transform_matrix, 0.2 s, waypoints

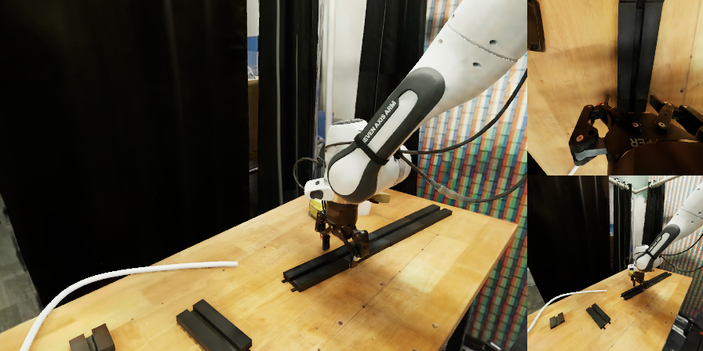R 541 -19 8, -1 0 -100, -100 1 1, 84. Camera 87 492 482, 78 -51 -35, -56 -83 -4
matrix: -0.008 -1.000 -0.005 0.541 -1.000 0.008 0.002 -0.019 -0.002 0.005 -1.000 0.008; gripper: 0.084

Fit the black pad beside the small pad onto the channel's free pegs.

matrix: -0.007 -1.000 -0.005 0.538 -1.000 0.007 0.001 -0.019 -0.001 0.005 -1.000 0.009
